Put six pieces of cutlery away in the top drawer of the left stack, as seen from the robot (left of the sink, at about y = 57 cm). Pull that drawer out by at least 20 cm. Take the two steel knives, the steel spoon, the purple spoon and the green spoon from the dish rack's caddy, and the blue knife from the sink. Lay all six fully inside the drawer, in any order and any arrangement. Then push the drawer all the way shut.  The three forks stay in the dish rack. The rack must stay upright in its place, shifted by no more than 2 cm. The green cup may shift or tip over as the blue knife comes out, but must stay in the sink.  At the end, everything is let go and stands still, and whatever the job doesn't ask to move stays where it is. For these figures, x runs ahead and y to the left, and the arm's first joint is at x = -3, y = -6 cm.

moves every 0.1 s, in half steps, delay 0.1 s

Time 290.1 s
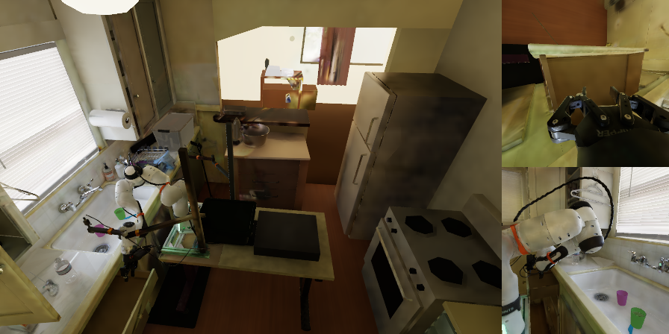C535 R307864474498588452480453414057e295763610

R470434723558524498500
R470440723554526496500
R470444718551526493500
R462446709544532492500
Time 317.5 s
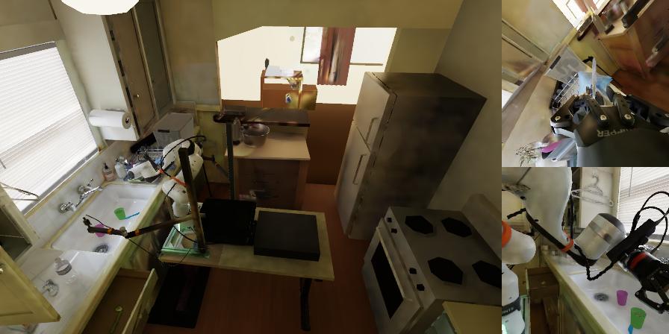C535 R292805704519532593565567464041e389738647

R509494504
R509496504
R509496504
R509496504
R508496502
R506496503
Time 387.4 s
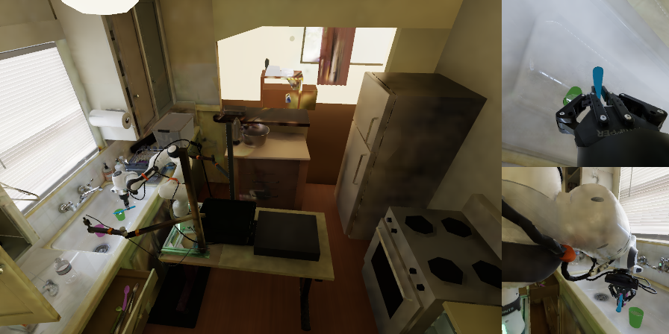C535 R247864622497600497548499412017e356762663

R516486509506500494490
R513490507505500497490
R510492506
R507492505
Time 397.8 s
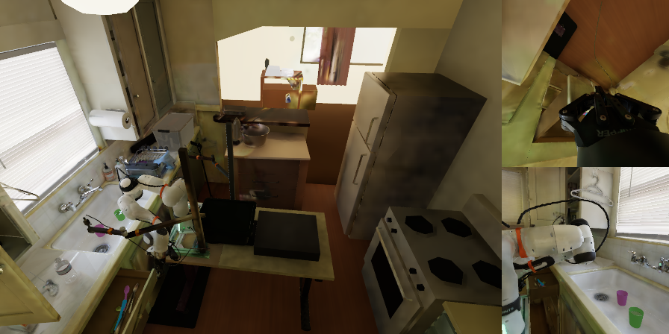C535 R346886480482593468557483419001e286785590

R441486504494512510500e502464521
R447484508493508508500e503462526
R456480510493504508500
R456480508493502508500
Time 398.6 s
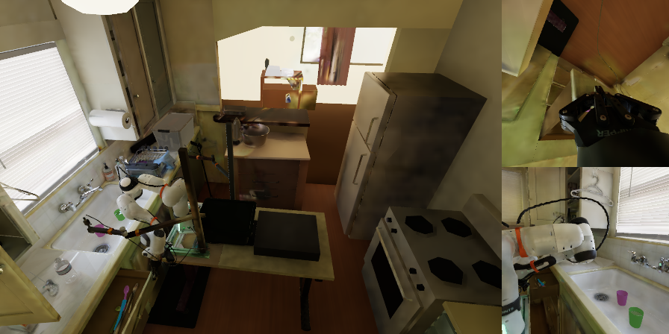C535 R338886480480593468553483417001e287783593

R352482520493522522500
R335482523494528526500
R329480524494532531500
R329480524494536531500
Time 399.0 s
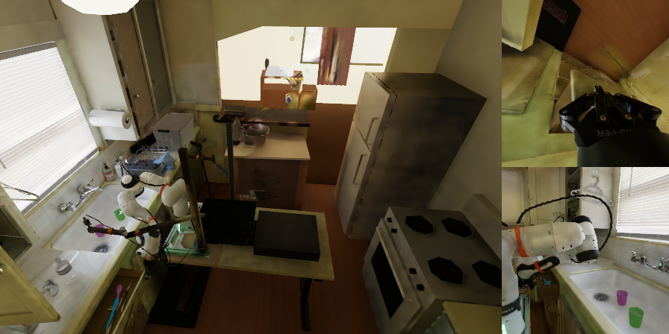C535 R321886481473591469545484412001e287781598

R332480525495538532500
R337478526495538532500
R338476528495538532500
R359476526495530528500
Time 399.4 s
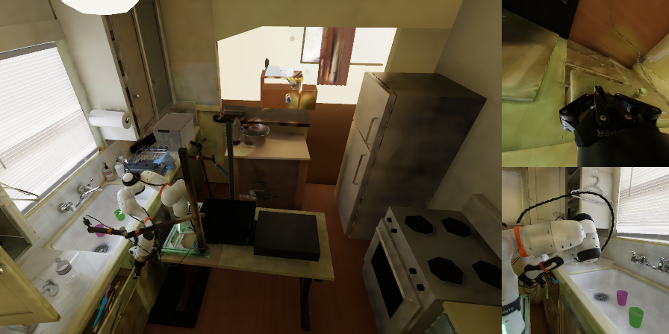C535 R302887483460588474532487406001e288780601

R379476524497524524500
R401476523497516520500
R417474519497512515500
R428474518496508514500
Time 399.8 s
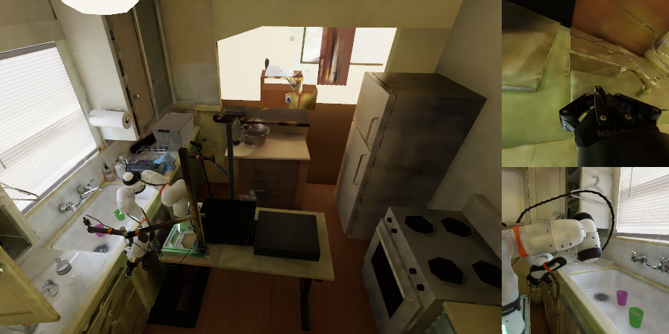C535 R290887484454586477525488404001e288779602

R434474517496504514500
R441474516498502513500
R447474515498502513500
R455474513497500511500
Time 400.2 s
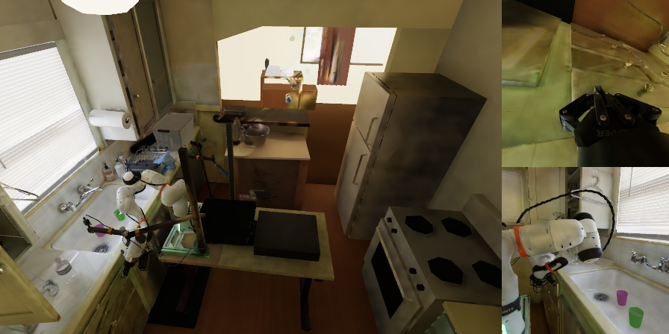C535 R286887485453585478523488404001e288779603

R455474513498502513500
R455474513498502513500
R455474513498502513500
R455474513498502513500
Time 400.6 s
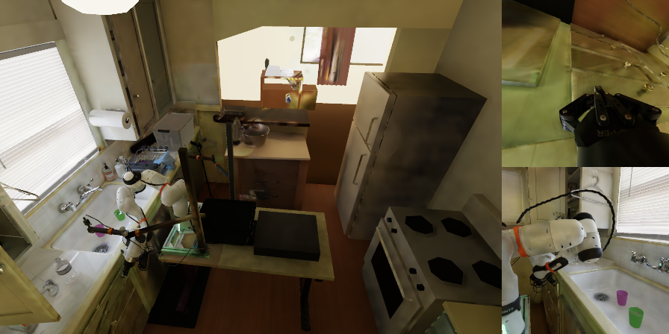C535 R286887485453586478523488404001e289779604

R455474513498502513500
R455474513498502513500
R455474513498502513500
R483476511498502513500
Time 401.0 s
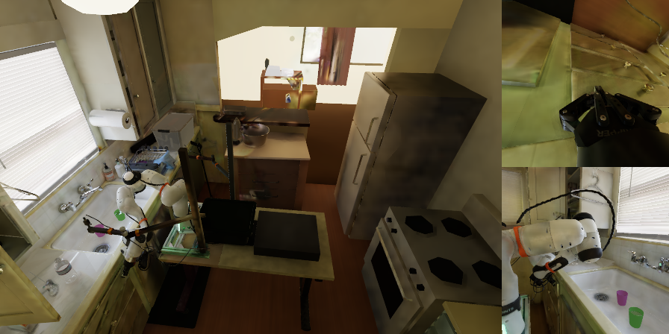C535 R286887485453586478523488404001e288779603

R511480508498502513500
R549480503498502513518
R584478500498502513518
R589470497498502513540
R577464495495502512538
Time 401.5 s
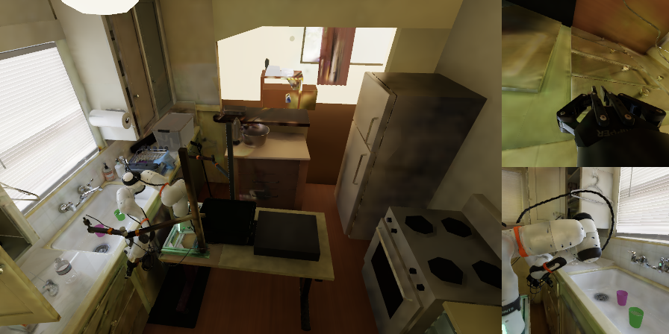C535 R296888485453586479524489404022e288779600

R540464499495504512529
R513464502494504510519
R495466507494506510510
R490468507494506510500
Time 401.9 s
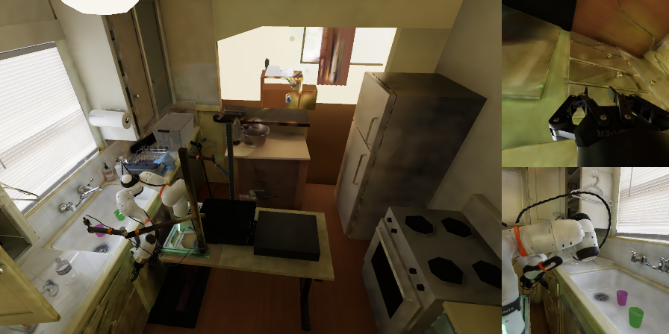C535 R302887484453585478525489404051e287779596

R490468507494506510500
R492468506494506510500
R492468506494504510500
R492468506494504510500
R492468506494504510500
R492468506494504510500
R492468506494504510500
R494470506495504507500
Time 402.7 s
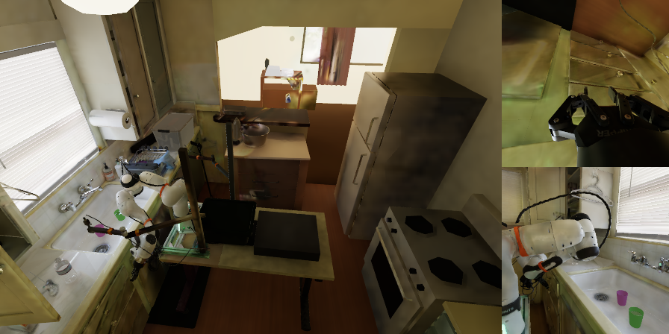C535 R301886484451584478524489404050e287779596

R495476507497502506500
R495484507
R494492506
R495494503
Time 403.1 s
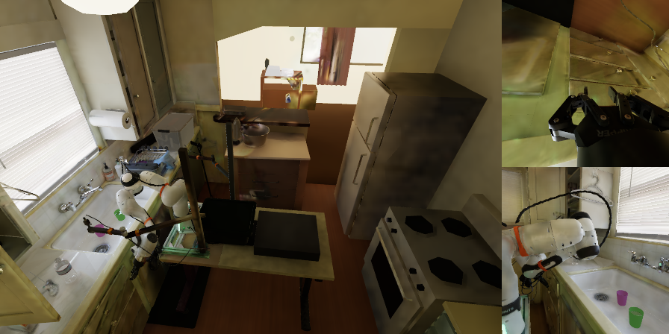C535 R301884484449583478524489404050e287778597

R495494503
R495496503
R495496503
R495496503
R495496503
R496496502
R496496502
R498496501
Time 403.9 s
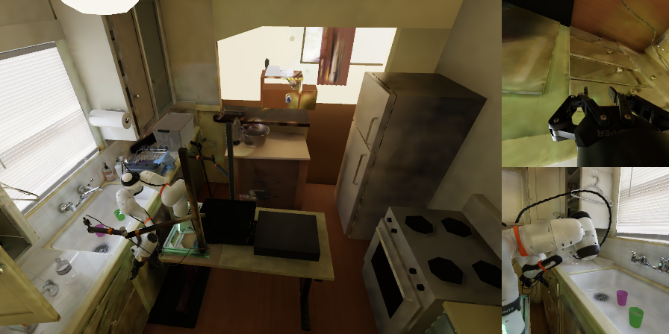C535 R301884485449583477524488404050e288777597

hold
hold
hold
hold
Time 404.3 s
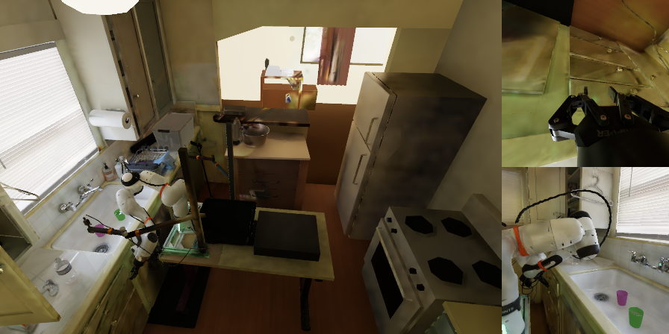C535 R301883485448583477524488404050e288777597

hold
hold
hold
hold
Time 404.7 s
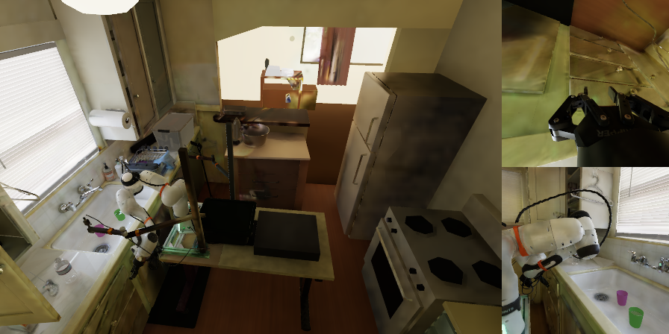C535 R301883485448583477524488404050e288777597

hold
hold
hold
hold
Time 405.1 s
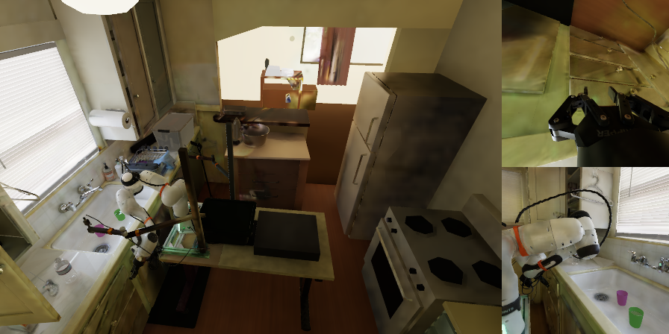C535 R301883485448583477524488404050e288777597

done
